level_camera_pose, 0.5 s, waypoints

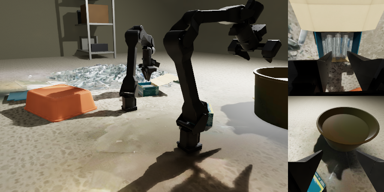R 454 100 866, 64 65 40, 53 0 -85, 86. L 20 288 1394, 1 100 1, 33 0 -94, 39. Camera 389, 0 28 96, 100 0 0
R614525466564565540553500415086 L505572598501600501533500406039

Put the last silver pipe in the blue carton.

L504557595511599504533500406050
